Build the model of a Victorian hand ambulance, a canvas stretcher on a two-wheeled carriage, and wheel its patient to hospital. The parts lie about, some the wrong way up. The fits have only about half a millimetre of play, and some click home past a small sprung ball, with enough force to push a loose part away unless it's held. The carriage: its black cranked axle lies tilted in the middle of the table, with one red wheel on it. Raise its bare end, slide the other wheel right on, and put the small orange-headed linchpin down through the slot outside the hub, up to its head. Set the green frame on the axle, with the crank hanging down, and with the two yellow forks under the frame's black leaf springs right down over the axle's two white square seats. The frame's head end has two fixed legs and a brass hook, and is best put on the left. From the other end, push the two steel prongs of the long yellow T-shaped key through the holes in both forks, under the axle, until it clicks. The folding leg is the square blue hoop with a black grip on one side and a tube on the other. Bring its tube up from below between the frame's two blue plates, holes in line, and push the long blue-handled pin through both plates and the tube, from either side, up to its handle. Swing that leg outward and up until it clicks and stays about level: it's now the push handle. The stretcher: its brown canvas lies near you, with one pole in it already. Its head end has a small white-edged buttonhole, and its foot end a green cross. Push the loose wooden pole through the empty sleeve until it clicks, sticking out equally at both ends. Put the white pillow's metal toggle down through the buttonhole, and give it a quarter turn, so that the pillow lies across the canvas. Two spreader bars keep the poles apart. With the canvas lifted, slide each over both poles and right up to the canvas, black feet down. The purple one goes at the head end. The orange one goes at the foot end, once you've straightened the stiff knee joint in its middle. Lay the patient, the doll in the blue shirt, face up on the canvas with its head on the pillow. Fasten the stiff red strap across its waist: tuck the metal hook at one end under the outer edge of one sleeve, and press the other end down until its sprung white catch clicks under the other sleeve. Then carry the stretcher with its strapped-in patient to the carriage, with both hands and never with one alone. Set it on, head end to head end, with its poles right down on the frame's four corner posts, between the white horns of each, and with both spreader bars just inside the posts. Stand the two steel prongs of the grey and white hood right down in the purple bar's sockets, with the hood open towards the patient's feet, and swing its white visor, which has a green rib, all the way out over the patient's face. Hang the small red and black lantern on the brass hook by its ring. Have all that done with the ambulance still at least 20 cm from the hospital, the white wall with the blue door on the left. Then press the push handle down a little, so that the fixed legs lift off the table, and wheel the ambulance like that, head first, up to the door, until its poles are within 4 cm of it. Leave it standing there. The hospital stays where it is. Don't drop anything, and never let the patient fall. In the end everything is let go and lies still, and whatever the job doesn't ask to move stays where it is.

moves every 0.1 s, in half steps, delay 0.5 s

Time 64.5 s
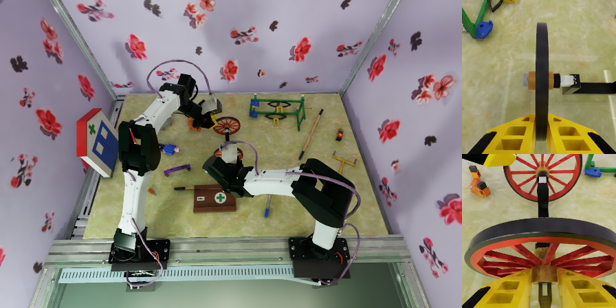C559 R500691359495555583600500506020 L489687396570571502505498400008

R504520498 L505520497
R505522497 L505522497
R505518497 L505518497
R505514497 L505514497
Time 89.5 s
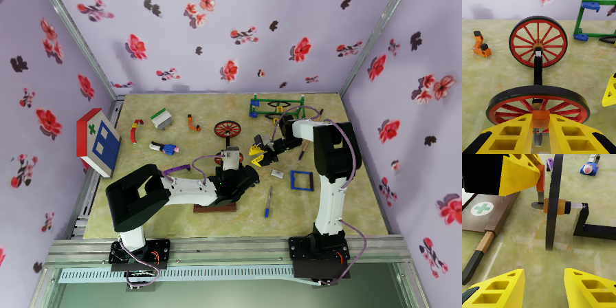C559 R523697361412543481478500598033 L502687356496540591600502503013

L493512499
L493512499
L494512496
L495506498
L497506497
L497506497
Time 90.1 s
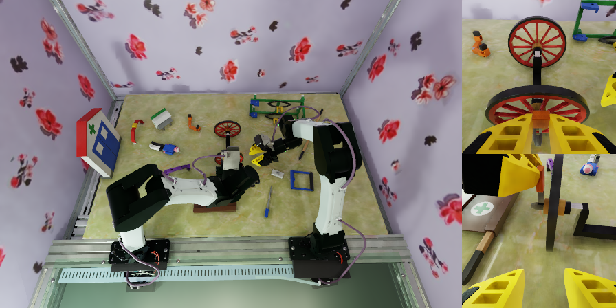C559 R523697361412543481478500598033 L502687356497540592600501503013

L498506496
L497506499
L497506499
L497506499
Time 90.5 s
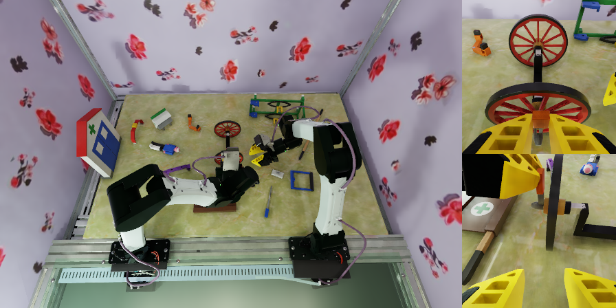C559 R523697361412543481478500598033 L502688356496540592600501504013

L498506496
L498506496
L499506498
L499506498
L499500498
L499496498
L497496497
L496494495
L497494497
L497494497
L497494497
L497494497
L497494497
L499494498
L499494498
L503488501
L508482503502500495490
L508482503502500495490
L509482505504500494490
L509482505504500494490
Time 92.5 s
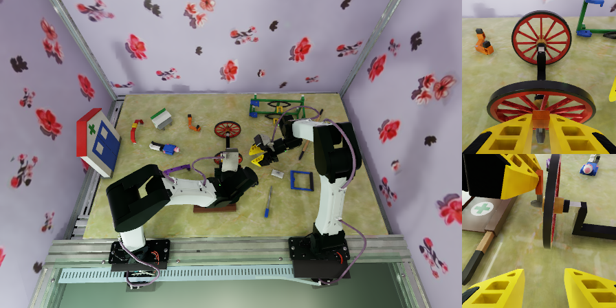C559 R523697361412543481478500598033 L500689355495542591600505503013

L509482505504498494490
L509482505504498494490
L507484506504498494490
L507488506505498496490
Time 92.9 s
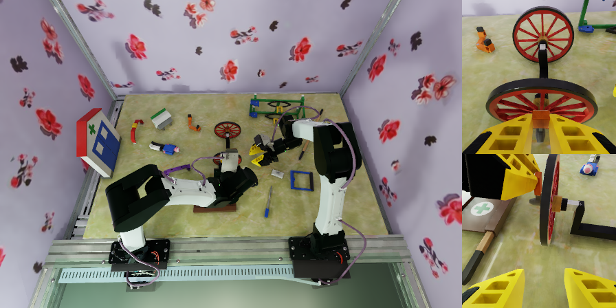C559 R523697361412543481478500598033 L500689355495543590600506503013

L504490505
L504492505
L502492504
L502496504
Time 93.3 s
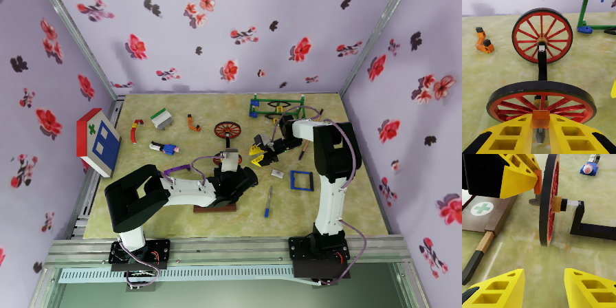C559 R523697361412543481478500598033 L501688355496542590600505502013

L501496502
L499500503
L498504501503500497490
L497508499
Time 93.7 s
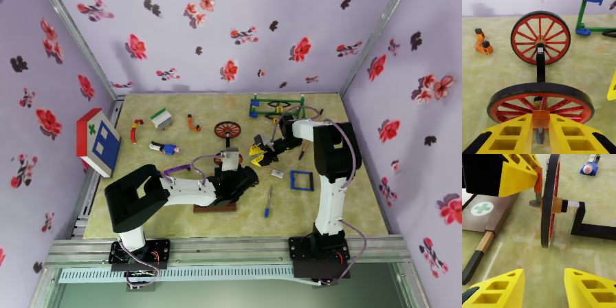C559 R523697361412543481478500598033 L501688355496542591600504503013

L495512498501500497490
L491520495
L489526494
L488532492
L488538492
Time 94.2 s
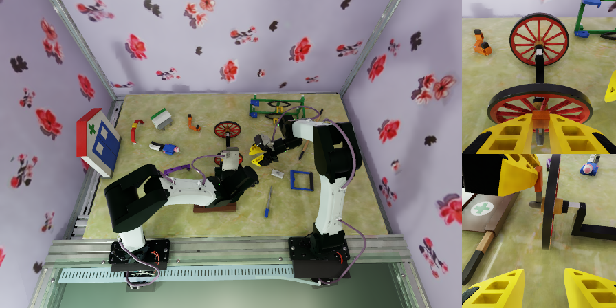C559 R523697361412543481478500598033 L502687355497541591600502503013

L488540492
L486544493496500506490
L486544493496500506490
L486544493494500507490
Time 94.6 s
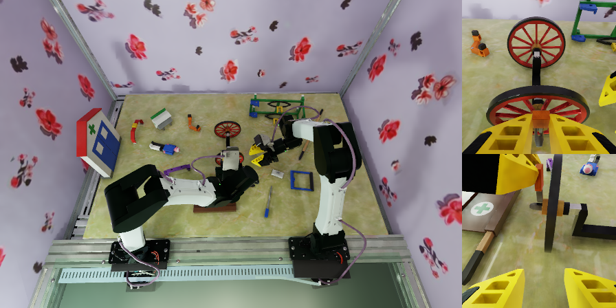C559 R523697361412543481478500598033 L503687356498540592600499502013

L486544493495500509490
L486544493493500510490
L486544493493500510490
L483546492493500510490
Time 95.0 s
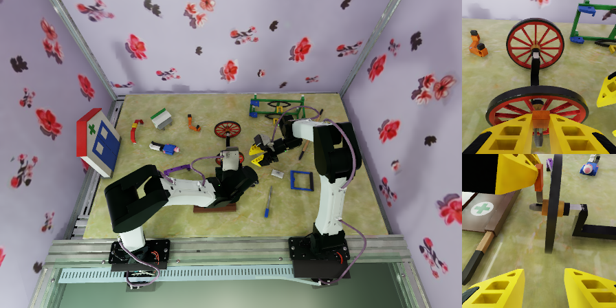C559 R523697361412543481478500598033 L503686356499539592600497502013

L486544493493500510490
L489536494495500509490
L495516498
L497504499
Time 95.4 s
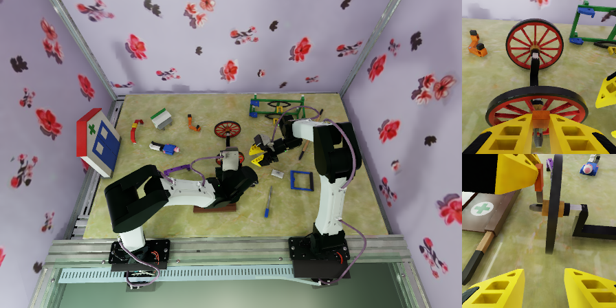C559 R523697361412543481478500598033 L503686356499539592600496502013

hold
hold
hold
R509494514497516497512 L499502498498500501514
